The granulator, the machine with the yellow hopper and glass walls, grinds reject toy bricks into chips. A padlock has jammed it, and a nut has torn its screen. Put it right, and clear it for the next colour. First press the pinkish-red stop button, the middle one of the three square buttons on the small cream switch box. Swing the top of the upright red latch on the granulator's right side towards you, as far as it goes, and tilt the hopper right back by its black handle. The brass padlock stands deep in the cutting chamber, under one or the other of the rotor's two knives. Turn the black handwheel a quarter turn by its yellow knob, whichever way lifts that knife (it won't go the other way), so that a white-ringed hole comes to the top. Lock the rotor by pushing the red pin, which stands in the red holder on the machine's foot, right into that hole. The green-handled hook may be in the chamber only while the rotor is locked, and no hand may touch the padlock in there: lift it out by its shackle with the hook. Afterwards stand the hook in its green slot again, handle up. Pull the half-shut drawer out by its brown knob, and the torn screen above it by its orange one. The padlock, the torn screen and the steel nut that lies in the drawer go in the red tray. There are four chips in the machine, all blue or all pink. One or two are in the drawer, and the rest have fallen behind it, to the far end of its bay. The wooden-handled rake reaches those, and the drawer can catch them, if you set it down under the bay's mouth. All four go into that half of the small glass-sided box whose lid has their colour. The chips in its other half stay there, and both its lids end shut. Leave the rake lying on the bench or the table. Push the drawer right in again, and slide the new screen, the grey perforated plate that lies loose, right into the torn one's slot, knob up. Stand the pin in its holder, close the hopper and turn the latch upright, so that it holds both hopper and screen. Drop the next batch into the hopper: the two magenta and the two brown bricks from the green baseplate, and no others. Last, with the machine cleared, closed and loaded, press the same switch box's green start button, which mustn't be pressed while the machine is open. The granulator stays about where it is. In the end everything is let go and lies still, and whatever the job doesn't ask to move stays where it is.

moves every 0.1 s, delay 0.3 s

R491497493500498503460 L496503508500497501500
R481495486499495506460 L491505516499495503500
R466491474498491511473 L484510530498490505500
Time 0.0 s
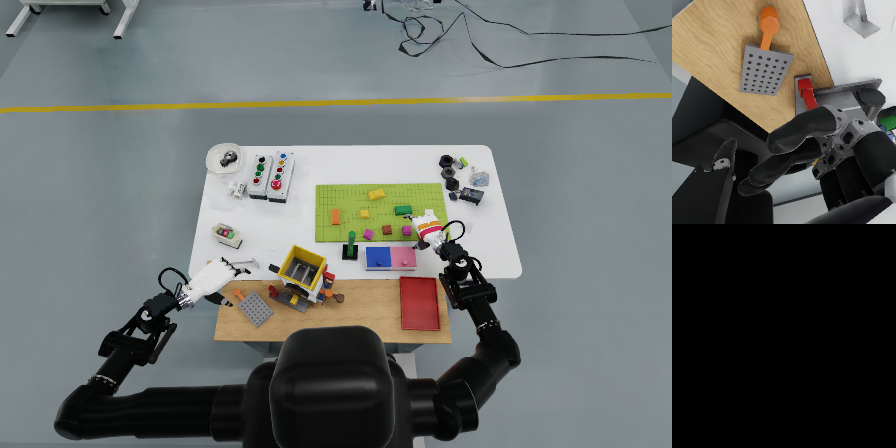C564 R566772372439578513475466591094e601723270 L429758320555582484547485587094e374700241

R456488466498488515493 L479512542498487507500
R450487461498487516500 L477512549499485507500
R449487460497487517500 L477511553499485507500
R447487460497486517500 L478512553499484508500
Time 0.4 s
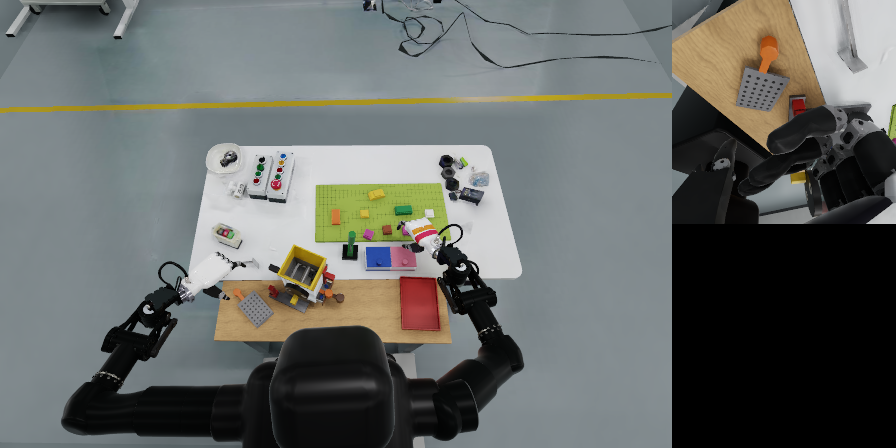C564 R555769365429571506471464589049e602724267 L423762328550585487539491592094e375704244

R446487460498486517500 L478510555499484508500
R446486460498486518500 L483508548499487506500
R446486459497486518500 L486507542500489505500
R451488463498488516500 L491505530500492503500
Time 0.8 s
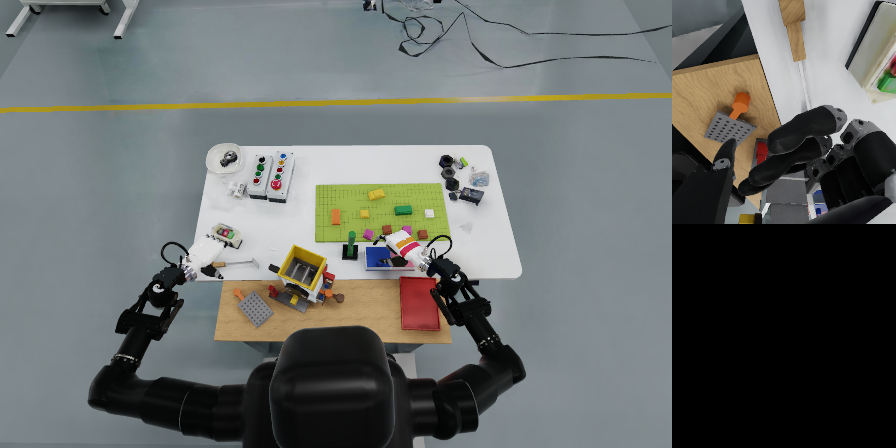C564 R531762347414549486463458583046e602728261 L410770350539592495514499599094e379715255

R455488466498489514500 L495503522500495502500
R467492476498492511500 L498501512
R477494484499494508500 L501500504
R490498493499497503500
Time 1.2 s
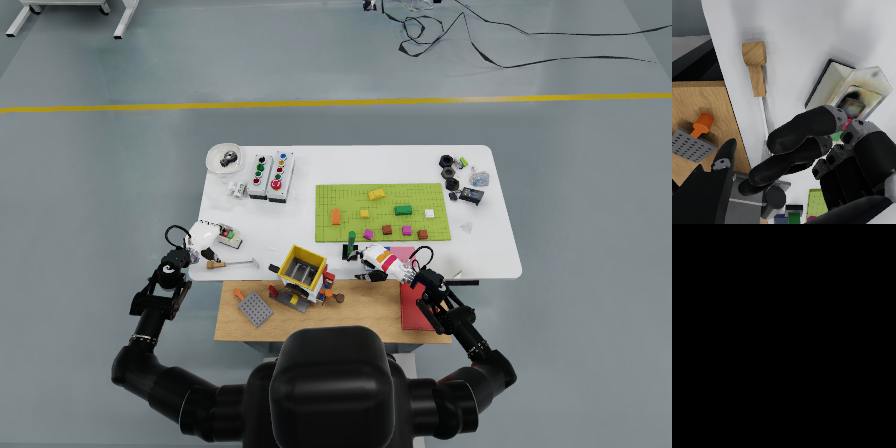C564 R514757334409530471459452578046e598732260 L405773362534594499503501600094e384720264

R497499498
hold
hold
hold
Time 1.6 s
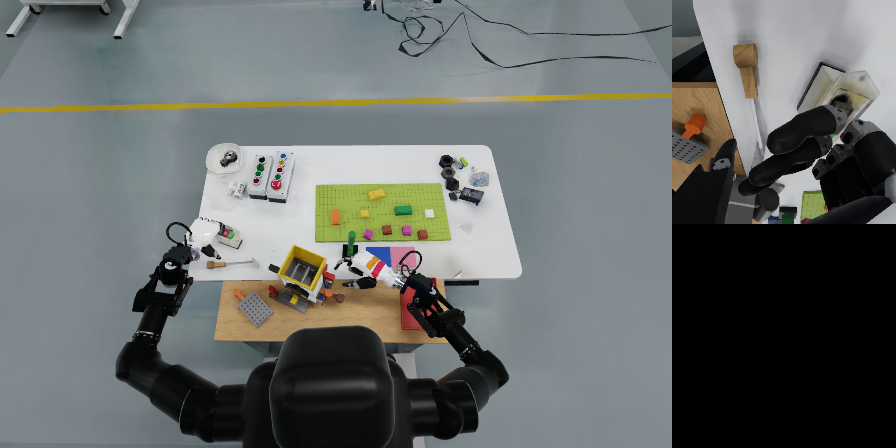C564 R506755328409522464458450575046e596735259 L405773364534594499502500600094e385720266

L500508500
L500516500
L501517500
L501514500
L501511500
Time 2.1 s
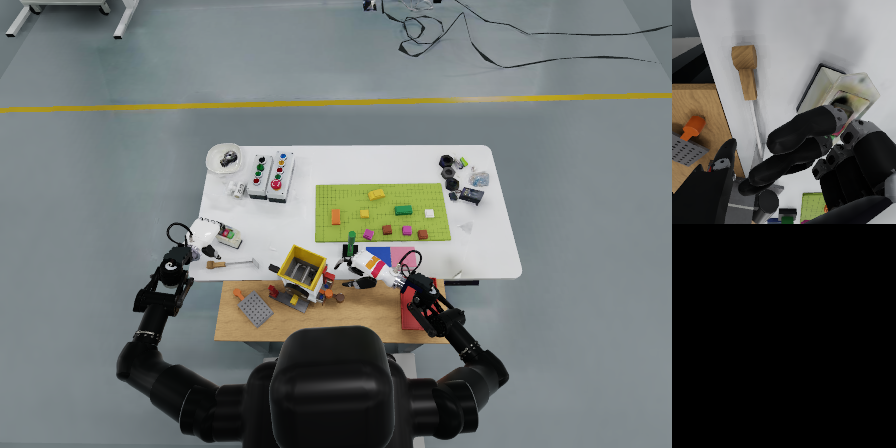C564 R506755328410522464457450575046e596735260 L405774364534594500501500600094e385721266

L501511499
L501507499
L501504499
hold
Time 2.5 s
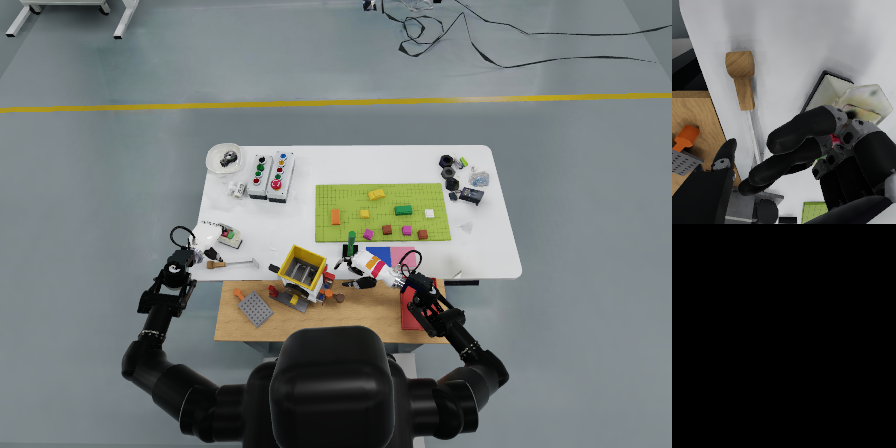C564 R506755328410522464457450575046e596735260 L405780364534594499501500600094e387723267

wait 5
R497500493 L500491500
R495500487 L500481500
R494500484 L500473501
R495499486 L500470501
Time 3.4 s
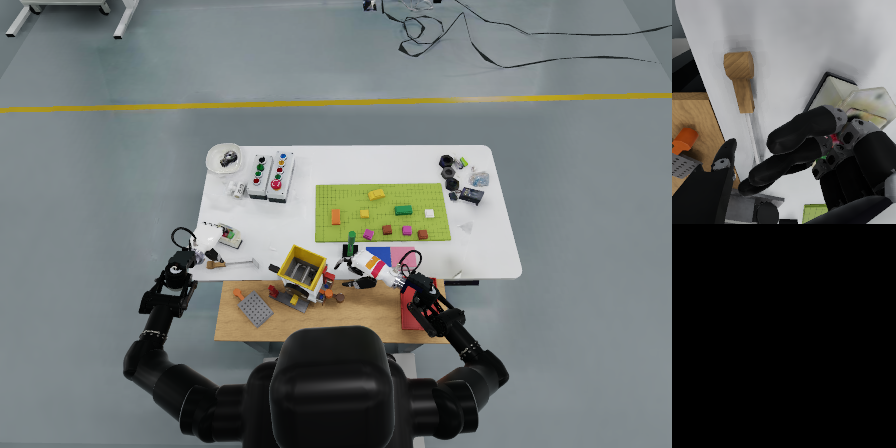C564 R506755328410522464457450575046e596735259 L406781364534594499502501600094e387723267

R495500487 L512468497501505500500
R494501486 L522465494501509500500
R494503486 L528462493501511501500
R495504487 L528461493502511501500
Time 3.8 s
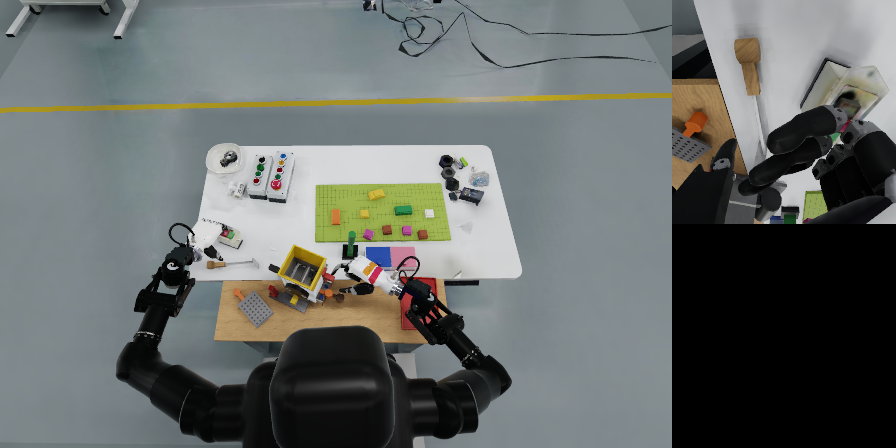C564 R503754323409522464457450575046e596736256 L408772363534594497503502600094e385720266

R496506490 L522468495502508500500
R496506491 L514477497501506500500
R496506492 L506487499
R497506492 L501493501
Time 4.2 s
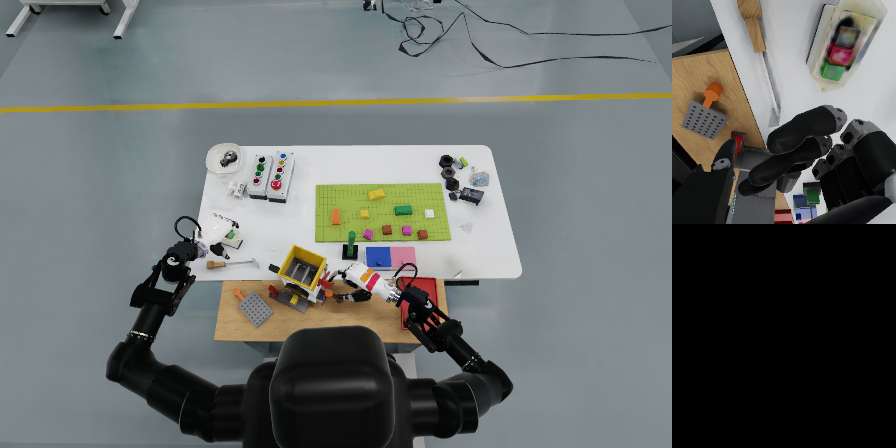C564 R501755318410522464457450575046e597736253 L419760359534594493518501598094e383715265

R498504495 L499497501
R498503496 L499497501
R499503496 L499497501
R499503496 L498498501
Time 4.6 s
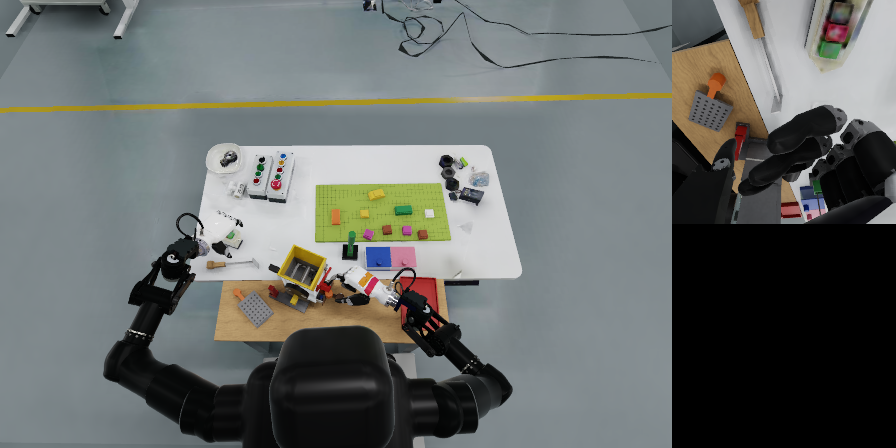C564 R500757316409522464458449575046e596737252 L422756358533594491522501597094e382714266

R499503496 L499498501
R499503496
R499503497
R499503497
R499503497
R499503497
R499503497
R499503497
R499503497
R504496497500500500494 L508493495500502500460
R509489498500500500494 L516487490499505501460
R517488508500500497500 L530477480499509501467
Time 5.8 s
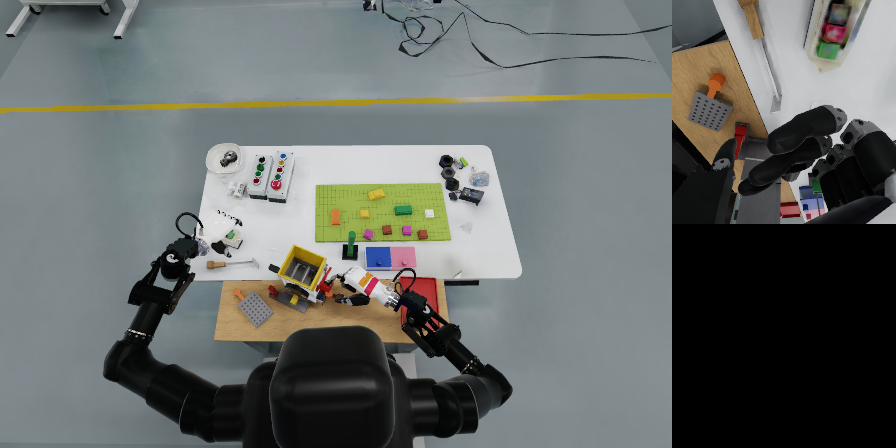C564 R500757316409522464458449575046e597737251 L422755359533594492522501598094e382713266

R521490518500500495500 L539470473500510500486
R524489535501500489500 L545468468500510500494
R526488546500500484500 L546471464500509501500
R522484557499500480500 L544478465501507501500
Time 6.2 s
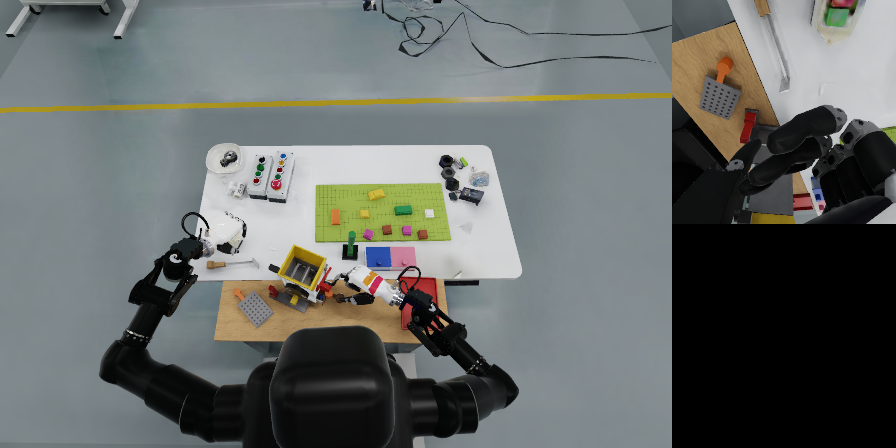C564 R506753318410524463456452575040e600733254 L433747351532594487531502595038e381711266

R517483562498499478500 L540485467502505500500
R514483564497497478500 L531497475501503500500
R512484564495497478500 L522506482501502499500e499498500
R513488555495497481500 L511506491e497493498
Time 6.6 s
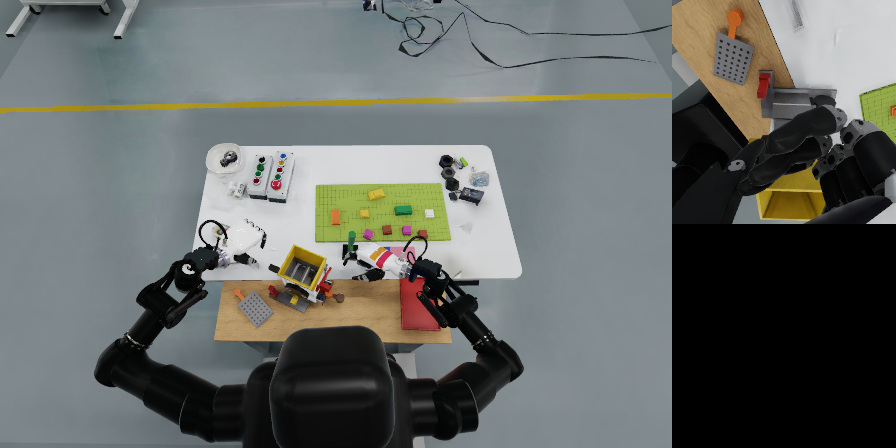C564 R514751334419543460445467577040e600725268 L448738339531594485539502592038e381710265

R514490547496498485500 L501500498
R513495533496499490500
R509496523498499494500
R504497512
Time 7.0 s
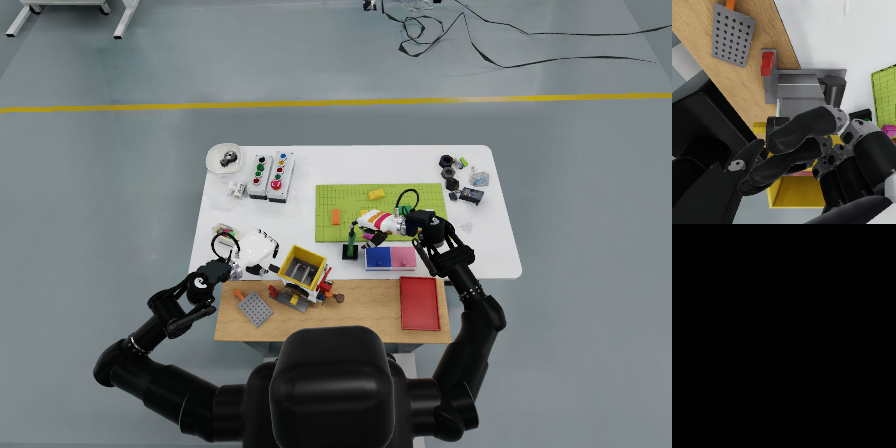C564 R521748356437561452435491575040e590710290 L455738333531594486541500591038e381710265

R500497505
R498498501
hold
hold
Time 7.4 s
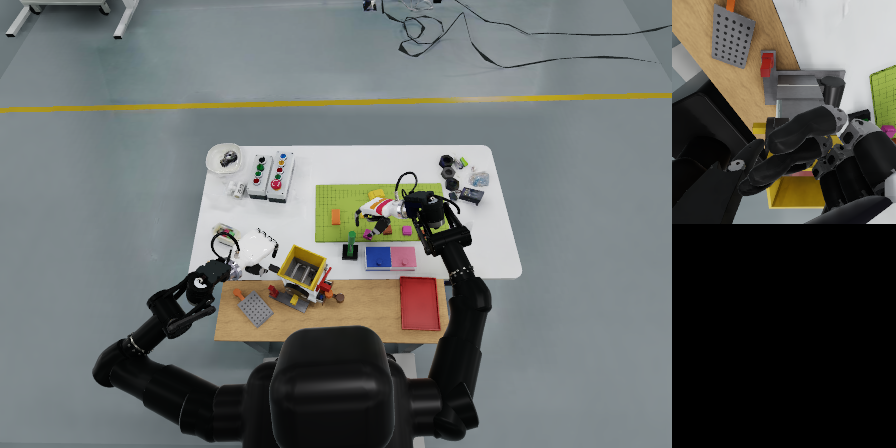C564 R524747364442564450434499575040e582702298 L455738333531594486541500591038e381709265

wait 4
L502507499
L503515498
L505518496
L506516496
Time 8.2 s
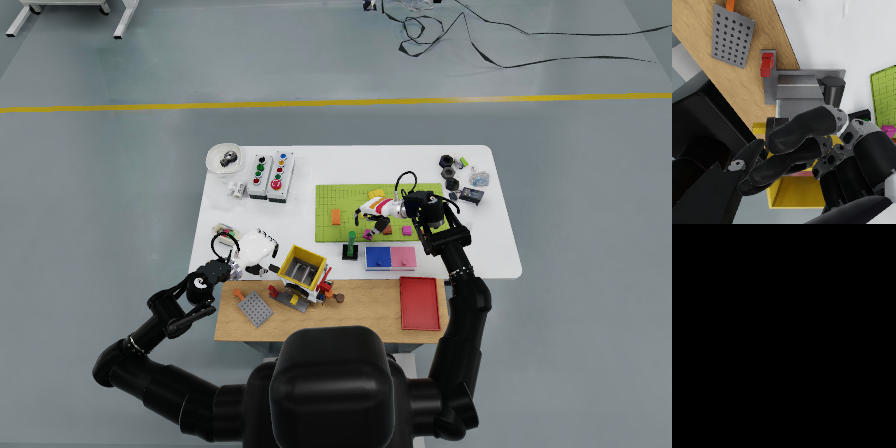C564 R524747364442564450433499575040e582702298 L455739333531594487541500591038e381710265

L505509498
L503504499
hold
hold
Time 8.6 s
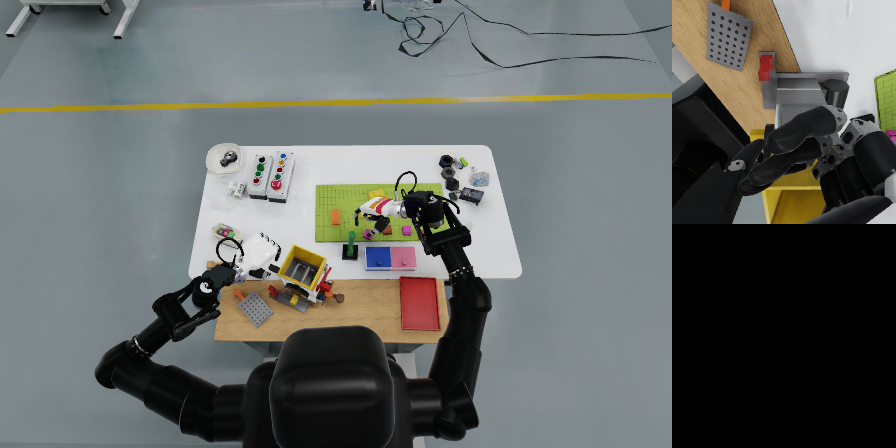C564 R524747364442564450433499575040e582702298 L456744332531594486541500591038e381712264

hold
L500501500499500500471
L500500500499500500471
L501500500500500500493
L501499500500500500495
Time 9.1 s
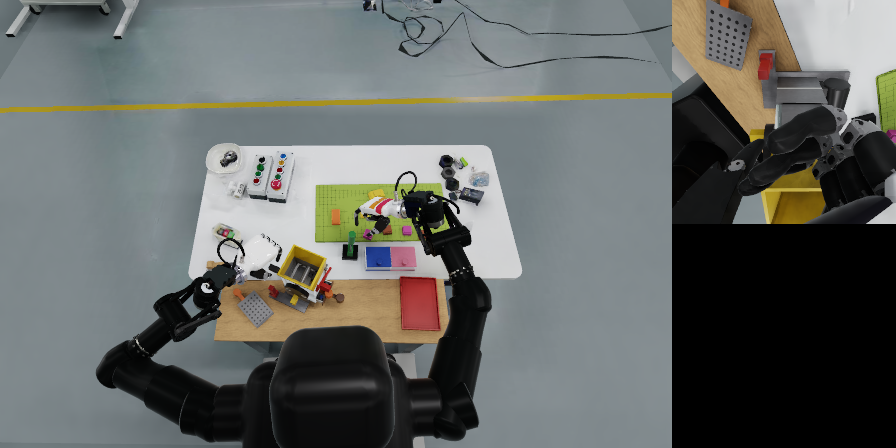C564 R524747364442564450433499575040e582702298 L456745332531594486541500591028e381712265

L501499500500500500495
L501499500500500500495
L502489504
L504479507
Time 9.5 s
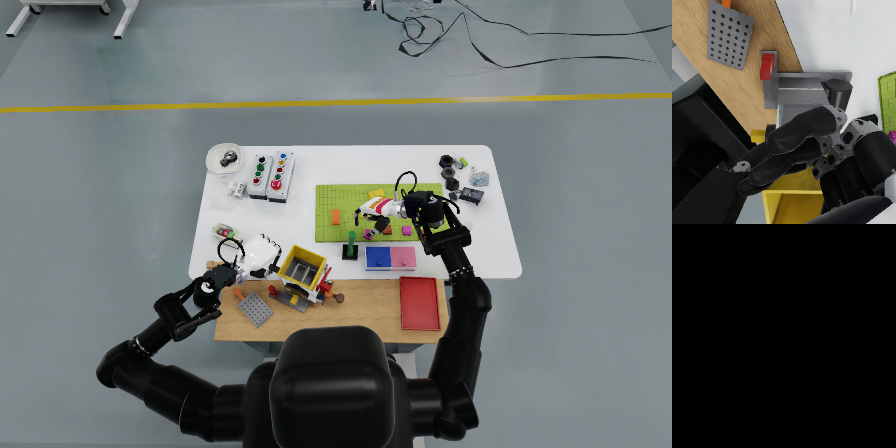C564 R524747364442564450433499575040e582702298 L456745332531594485541501591016e381712265

L508470516
L511467522
L515469530e514484531
L517476534e516481531
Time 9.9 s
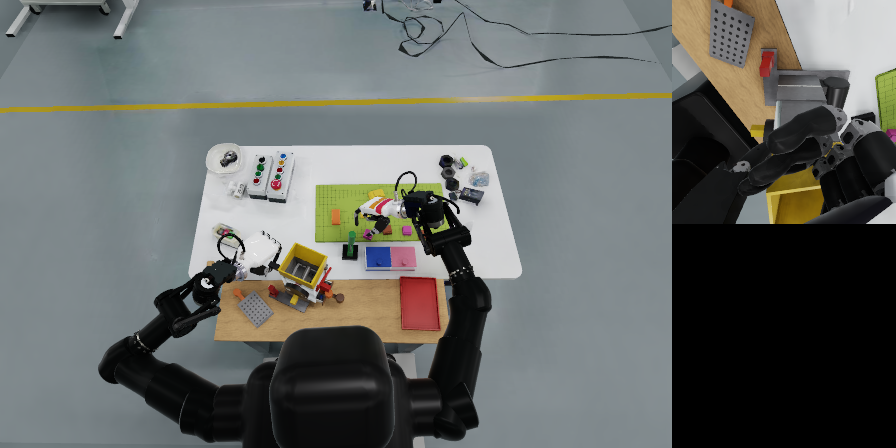C564 R524747364442564450433499575040e582702298 L457741333530594484541503591016e383711268

L517487534
L517495534
L514501527
L510504520e511491514
